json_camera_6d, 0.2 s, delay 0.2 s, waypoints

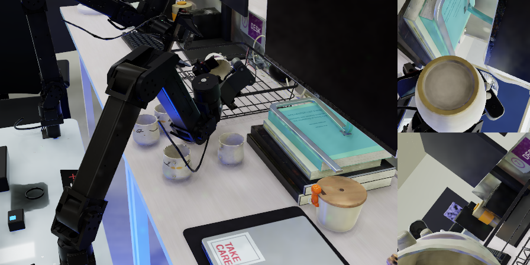R 52 -169 1272, 16 -69 71, 58 64 50, 64. L -18 -226 1330, 77 52 -37, 37 -84 -40, 88. Camera 674, 0 -87 -50
{"right": {"position": [0.052, -0.169, 1.272], "rotation": [0.800, -0.332, -0.499, 0.579, 0.645, 0.499], "gripper": 0.064}, "left": {"position": [-0.018, -0.226, 1.330], "rotation": [0.517, -0.173, 0.839, 0.373, -0.836, -0.402], "gripper": 0.088}}

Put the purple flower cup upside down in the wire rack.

{"right": {"position": [0.053, -0.170, 1.271], "rotation": [0.797, -0.328, -0.506, 0.581, 0.645, 0.496], "gripper": 0.046}, "left": {"position": [-0.019, -0.228, 1.329], "rotation": [0.522, -0.176, 0.834, 0.366, -0.837, -0.406], "gripper": 0.088}}
